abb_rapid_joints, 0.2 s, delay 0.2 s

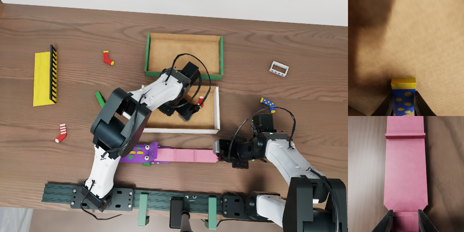R joints 3 81 28 -39 -38 -91, 168 -140 35, -3 62 -79, 100 4 -1, 22. L joints -34 125 85 -52 -12 85, 347 63 18, 10 18 -98, -88 48 0, 18. Camera 10 23 925, 31 1 -95, 6 -100 1
T_ROB_R: MoveAbsJ [2.7,80.8,28.4,-38.7,-38.1,-90.7], vmax, fine, tool0;
T_ROB_R: g_MoveTo 21.7;
T_ROB_L: MoveAbsJ [-34.4,124.7,85.1,-51.7,-11.9,85.2], vmax, fine, tool0;
T_ROB_L: g_MoveTo 18.0;

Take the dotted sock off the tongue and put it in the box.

T_ROB_R: g_MoveTo 0.0;
T_ROB_L: MoveAbsJ [-34.0,125.2,85.1,-51.7,-12.8,85.3], vmax, fine, tool0;
T_ROB_L: g_MoveTo 0.0;
